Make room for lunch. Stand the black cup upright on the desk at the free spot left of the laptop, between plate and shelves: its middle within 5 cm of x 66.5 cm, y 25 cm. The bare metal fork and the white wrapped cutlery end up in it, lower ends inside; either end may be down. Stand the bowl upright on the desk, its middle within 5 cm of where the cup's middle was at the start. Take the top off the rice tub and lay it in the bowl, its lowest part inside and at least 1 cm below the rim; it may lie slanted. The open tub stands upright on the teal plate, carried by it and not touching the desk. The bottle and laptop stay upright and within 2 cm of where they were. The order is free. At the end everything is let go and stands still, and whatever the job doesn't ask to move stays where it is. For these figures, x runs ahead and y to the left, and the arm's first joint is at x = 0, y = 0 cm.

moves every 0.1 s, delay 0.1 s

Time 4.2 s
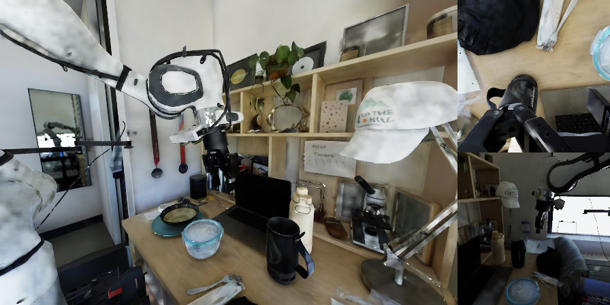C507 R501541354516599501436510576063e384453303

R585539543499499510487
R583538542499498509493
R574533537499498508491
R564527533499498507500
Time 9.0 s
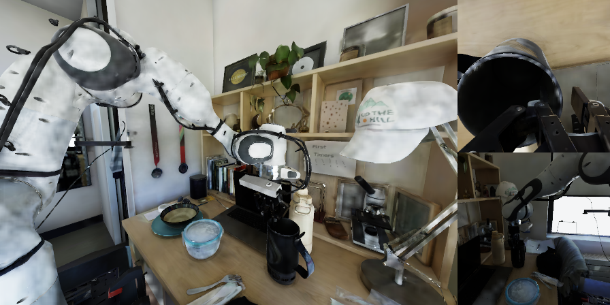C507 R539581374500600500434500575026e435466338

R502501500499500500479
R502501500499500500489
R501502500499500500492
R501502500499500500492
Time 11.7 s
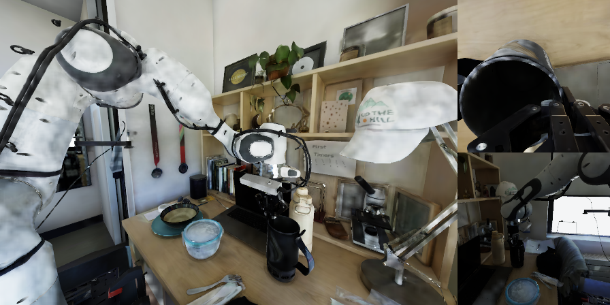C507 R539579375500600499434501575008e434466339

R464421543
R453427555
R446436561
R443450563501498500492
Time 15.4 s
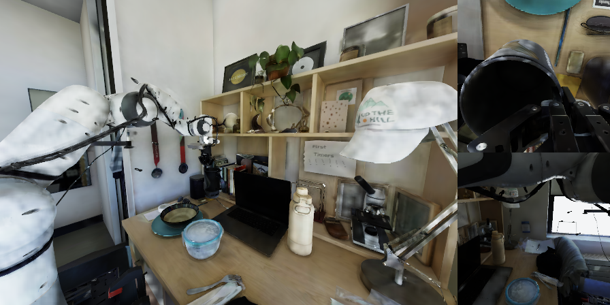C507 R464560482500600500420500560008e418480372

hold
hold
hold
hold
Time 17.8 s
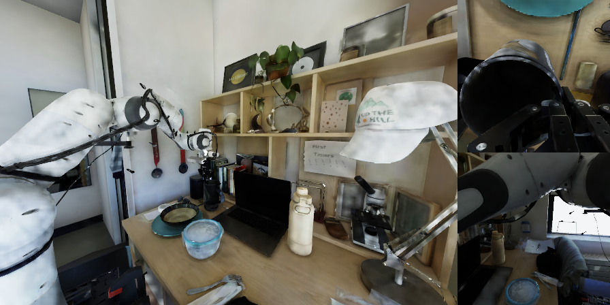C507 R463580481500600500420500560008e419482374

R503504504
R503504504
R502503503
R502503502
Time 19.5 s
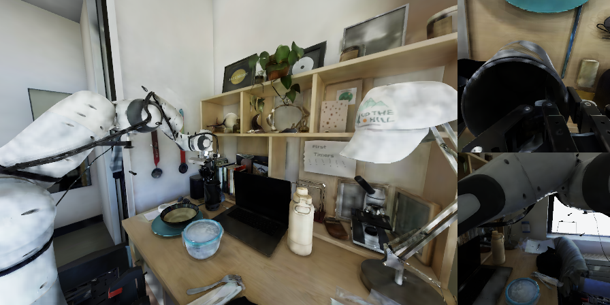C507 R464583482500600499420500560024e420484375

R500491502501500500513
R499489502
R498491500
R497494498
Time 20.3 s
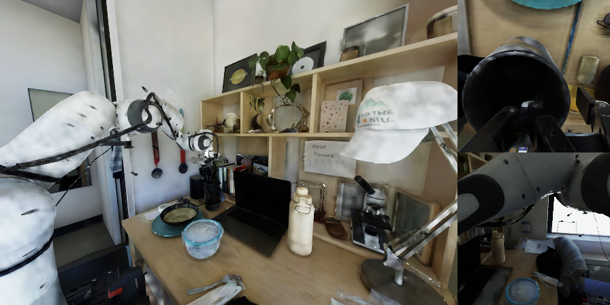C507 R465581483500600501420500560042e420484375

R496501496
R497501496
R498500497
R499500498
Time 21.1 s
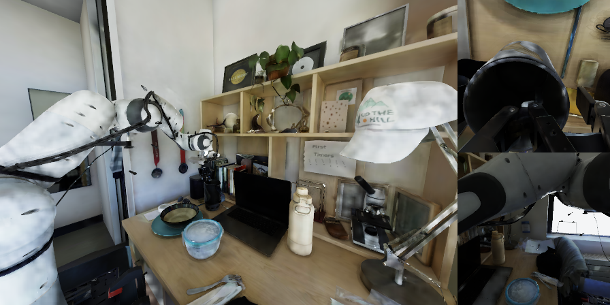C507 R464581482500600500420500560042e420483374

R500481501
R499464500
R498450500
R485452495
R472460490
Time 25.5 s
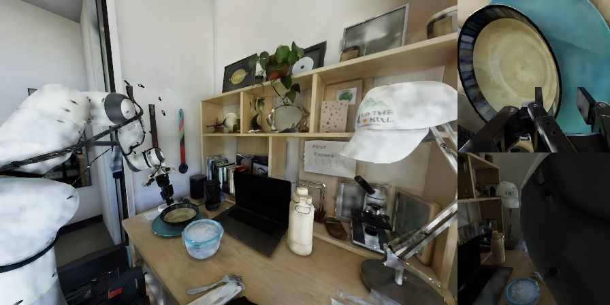C507 R417602450542583463437556554042e393478376

R505517498
R502511500
R500507502
R500507502
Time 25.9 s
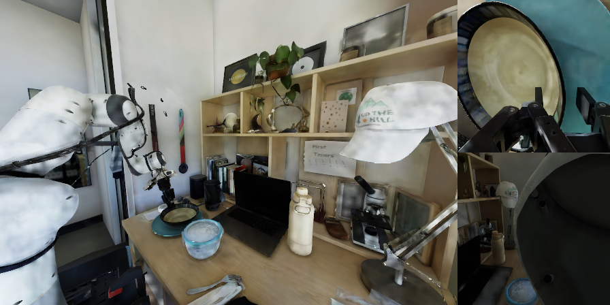C507 R419606448541583463437556554042e394479377

R500507502
R500507502
R500505500
R500503500
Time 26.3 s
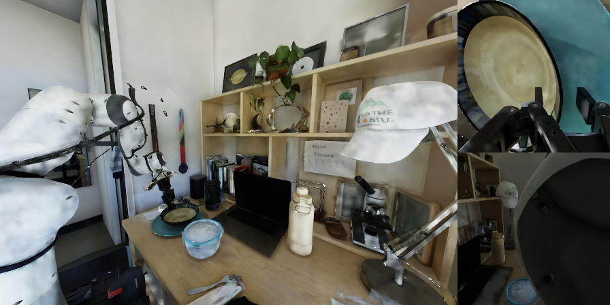C507 R419607449541584464437555555042e394479377

hold
hold
hold
hold
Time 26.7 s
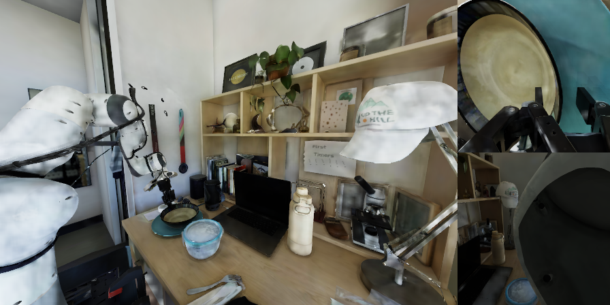C507 R419608449541584465436554555042e394479377

hold
hold
hold
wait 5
R500500498499500500460
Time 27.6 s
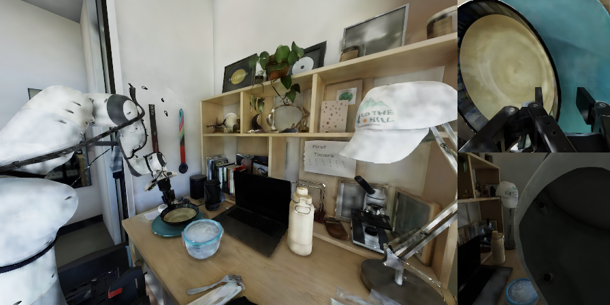C507 R419608449540585465436553555042e395479377

R500500498499500500460
R500500499499500500461
R500500499499500500472
R500500499499500500482
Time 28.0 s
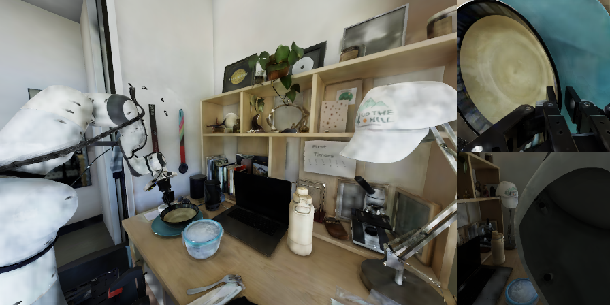C507 R419608449540584465436554555013e395479377

R500500500500500500491
R500500500500500500491
R500500500500500500491
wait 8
R500491500
R500481500
R500459500
R500437500
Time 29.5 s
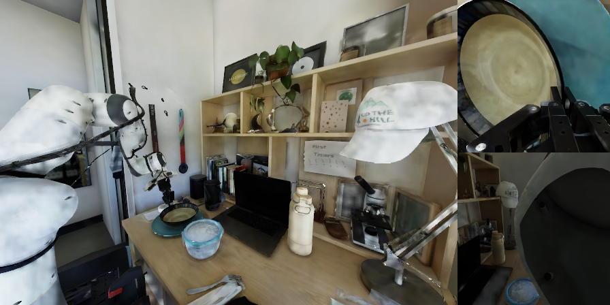C507 R419607449540585465436553555009e395478376

R506420494
R511411489
R528425477498501501491
R543443465498502501491
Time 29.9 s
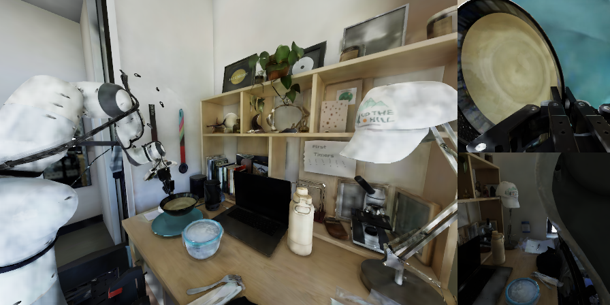C507 R421589450542584466437554556009e395471369

R559467453497502502491
R570483446497502502491
R575491445498502501491
R576493448
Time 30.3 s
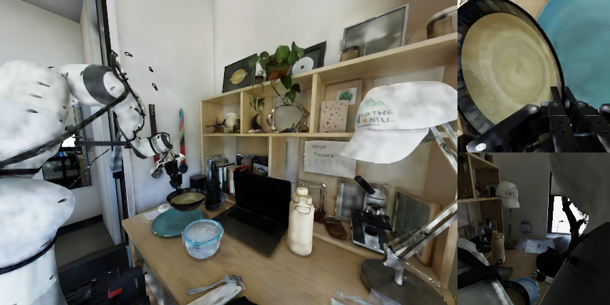C507 R438580438539584462439554558009e399464359

R575492450501500500491
R574491451
R574489452502500500491
R574489453
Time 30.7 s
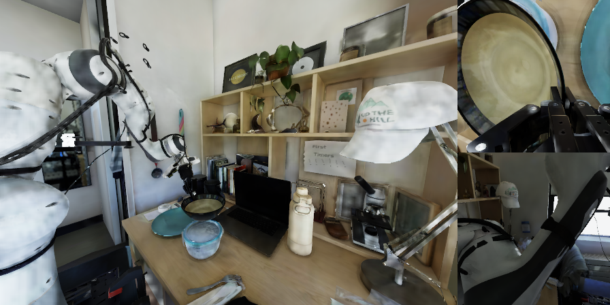C507 R461581422537584460441555559009e405461352

R575488454502500499491
R575489455
R575489456501500499491
R576489456
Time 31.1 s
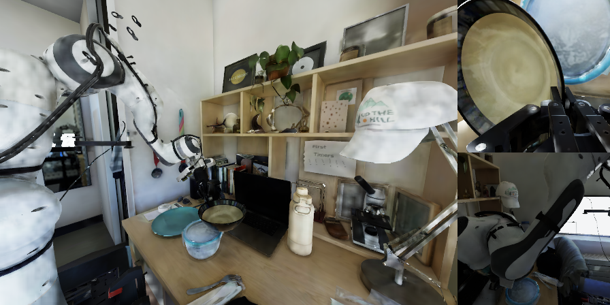C507 R484581406535584459443554561009e410459347

R577489457501500499491
R579490458
R580494459501499498491
R583499461500499498491
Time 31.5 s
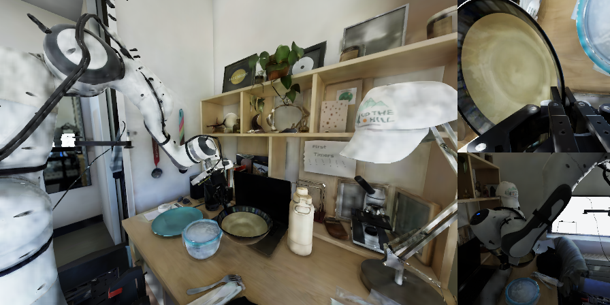C507 R504581390533585459444553564009e415459344

R581510465
R580520469499498498491
R570526477499498497491
R562528484498497497491
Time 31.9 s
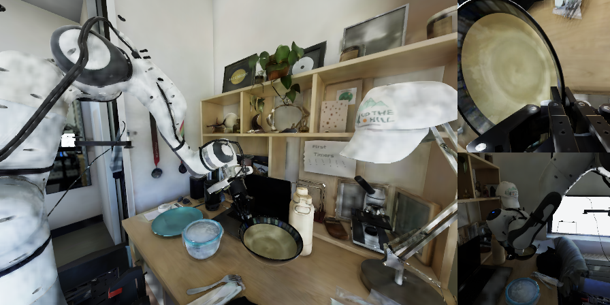C507 R523586376532586460445552566009e423462344

R549520493498497497491
R541512499498497497491
R532500504499497497491
R526493506499497497491
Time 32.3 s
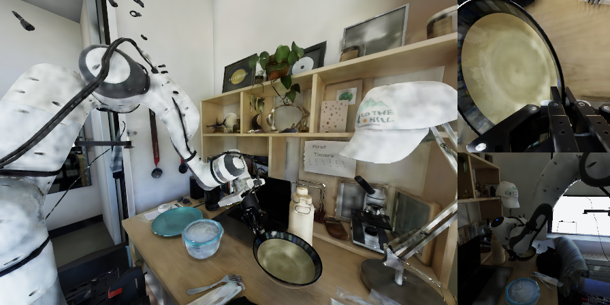C507 R533596371532585459445552565009e430468349

R522489506499497497491
R520488505500497497491
R518488504500497497491
R518489504500497497491
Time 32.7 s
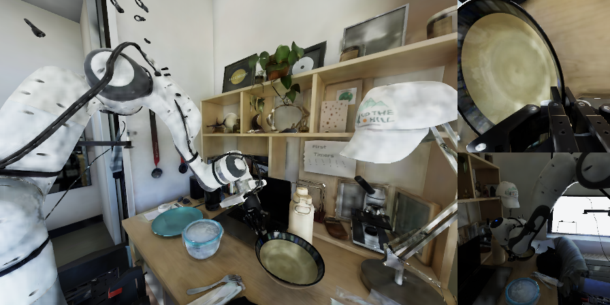C507 R535596372532585459445552565009e432469350

R516490503499497498491
R511494502
R506498501
hold
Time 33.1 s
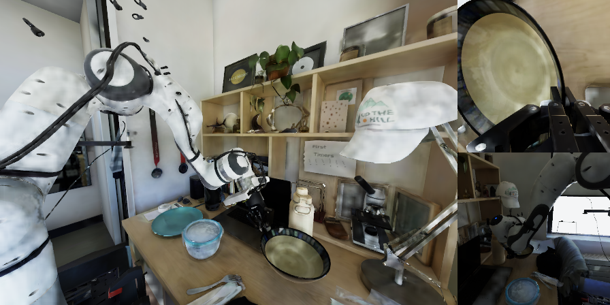C507 R539593372535585460444553564009e432470350

hold
hold
hold
R499498501
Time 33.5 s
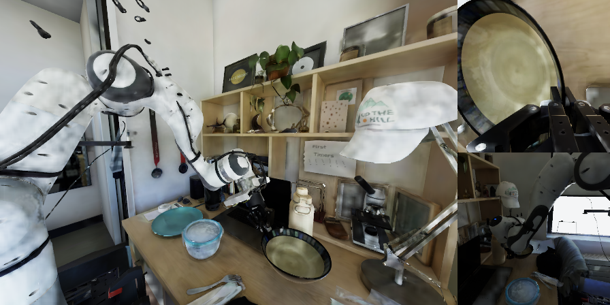C507 R539594372535584459444554563009e432470350

R499498500
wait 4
R498508500
R498517500
R498530501
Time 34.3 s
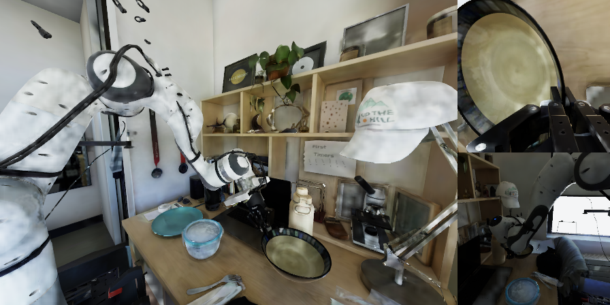C507 R539594373535584459444554563009e432471351

R498542501
R499542501
R500538501
R502528501
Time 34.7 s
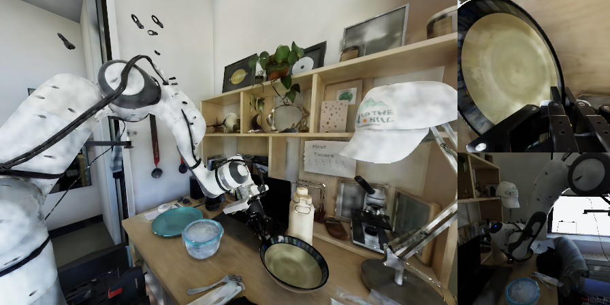C507 R538603373535584459443554562009e435474354

R504520501
R504511501
R504506501
R503504500
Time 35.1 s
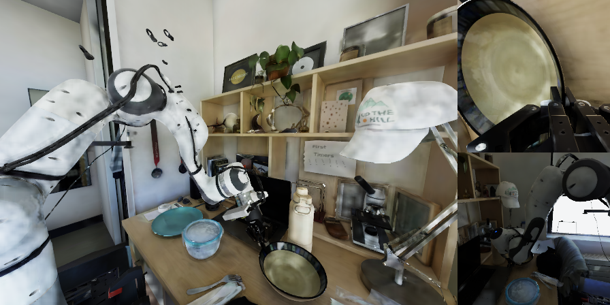C507 R538609373535584459443554562009e437477356

R503503500
R502504500
R502504500
R502504500
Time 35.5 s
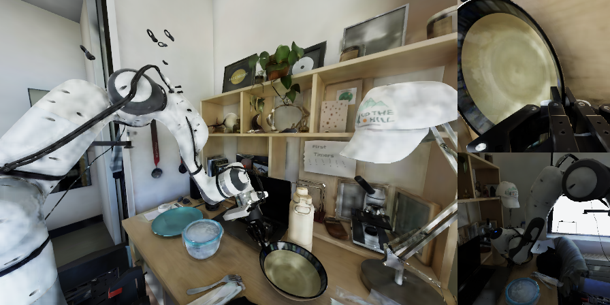C507 R538609373535584459443554562009e437477356

R502503499
R501503499
R501503499
R500503500
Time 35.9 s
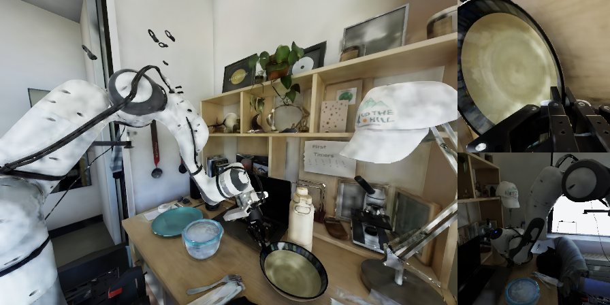C507 R538609373535584459444554563009e437477356

R500503500
R500503500
R499503500
R499503500
R499503500
R499503499
R499502499500500500529
R498502499500501500529
R498502499500501500528
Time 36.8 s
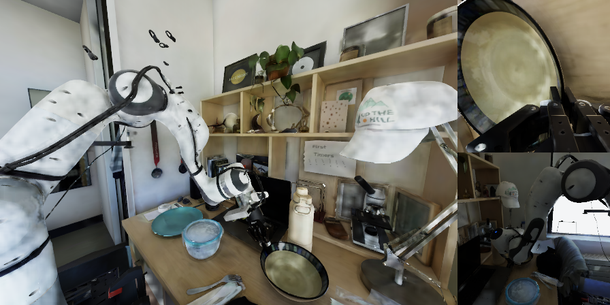C507 R539609373536584459445554563015e437478356

R497503501501500501518
R497502503501500501508
R497500503
R497500502
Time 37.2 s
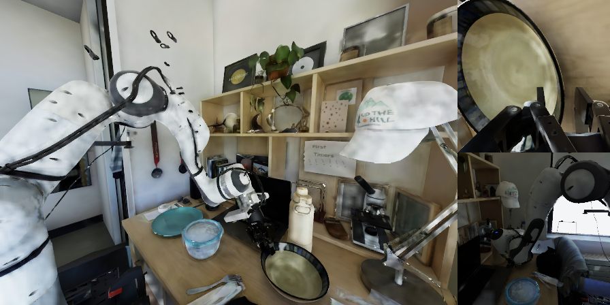C507 R539610372536584459445554563038e438478356

R497499502
R498499501
R498499500
hold
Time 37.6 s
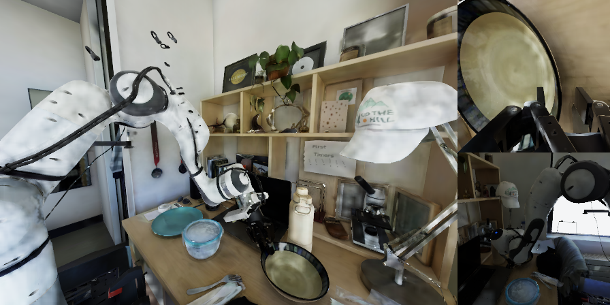C507 R539610373536584459444554563038e438478356

hold
R498499500
R499499500
R499498500
R499498500
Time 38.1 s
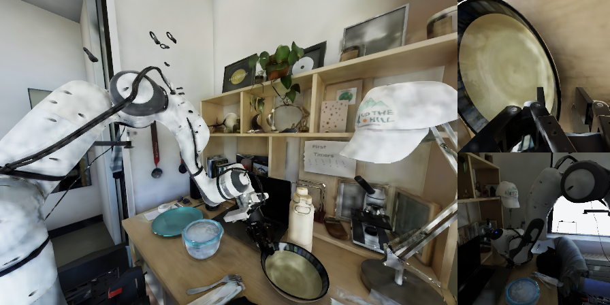C507 R539610373535584459445554564038e438478356

R499498500
hold
hold
hold
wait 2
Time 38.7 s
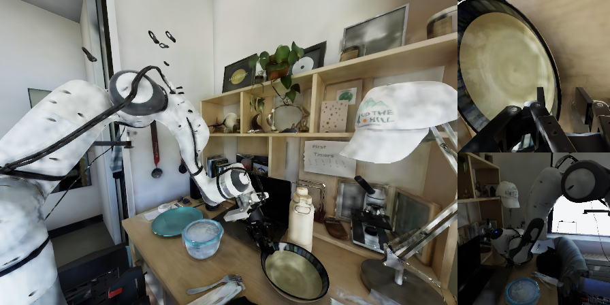C507 R539610373535584460445554564038e438478356

hold
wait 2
R496493502
R493486506
R485469514
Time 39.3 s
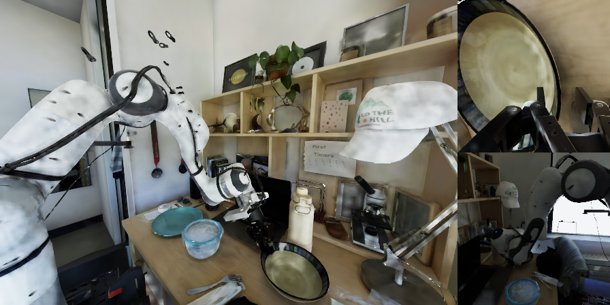C507 R539609374535585460444553564038e437477356

R477454519498500500500
R461445523496497497500
R447441524494494495500
R433447522491492492500
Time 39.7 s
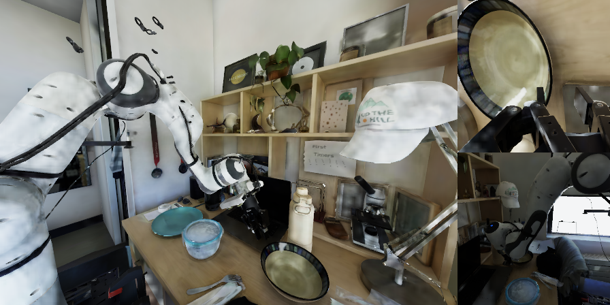C507 R533598380537584460443554562038e431471353

R426452518490491489500
R421466516489490486500
R420476516490490484500
R420485517490490483500
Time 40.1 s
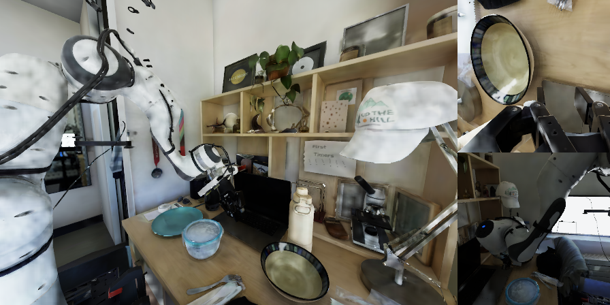C507 R511585389548577457442564550038e417462348

R421490518491490482500
R424492520491489481500
R426493521491489481500
R428493523492489480500
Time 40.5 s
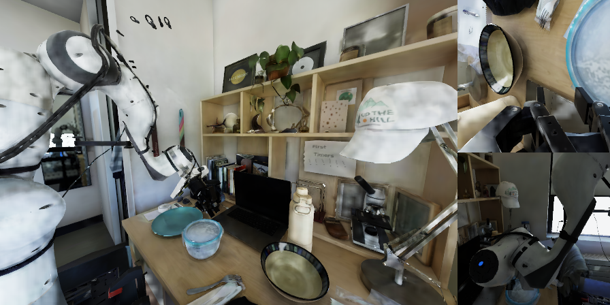C507 R484583395562564455446577535038e406458346

R429493525492489480500
R432498527493488480500
R434505529493488480500
R448523526493489480492
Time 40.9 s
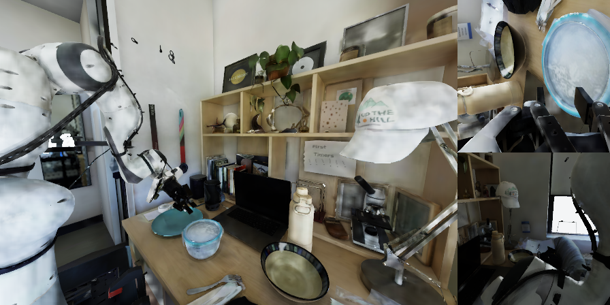C507 R460582401577549459455587521038e398459350

R460538523494490481492
R480548520496492483489
R494553518497493484494
R511544512499498487495
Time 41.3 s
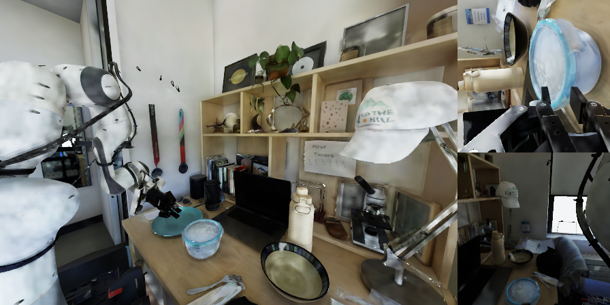C507 R445591404586536464466593510026e392466362

R521533507500501489500
R524518506501503491500
R524508506502503493500
R519503508503502494500
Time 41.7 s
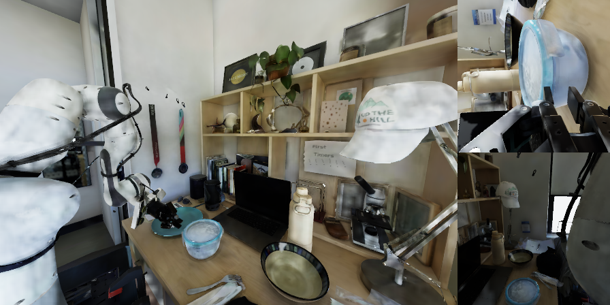C507 R448600402588529462472596507024e391474372

R513501510503500495500
R509501511503499495500
R507501511503499495500
R507502511503499495500
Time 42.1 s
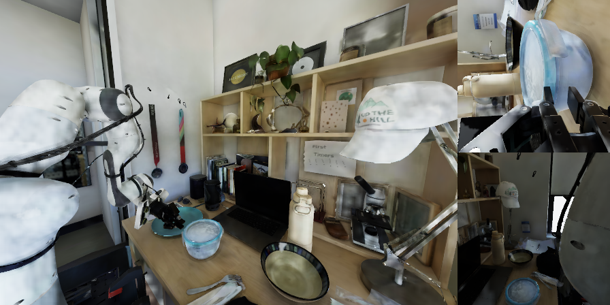C507 R450600401587528460473596508024e392475373

R507502511503499495500
R506502509502499496500
R505503506501499497500
R502502504
